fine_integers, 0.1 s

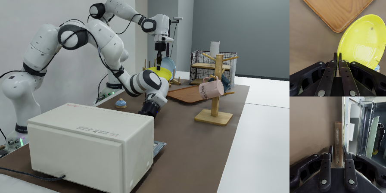R 543 -351 24, 1 -88 -47, -2 -47 88, 26. L 370 339 173, 0 -22 -98, 29 -93 21, 6. Camera 999 -1325 537, -38 87 -30, 92 40 0
54273,-35127,2421,20606,-163,198,2553,37035,33856,17267,28921,4268,-458,554

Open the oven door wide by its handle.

53597,-34653,4097,20673,-150,-41,2527,38830,30289,15347,27743,3646,-175,21
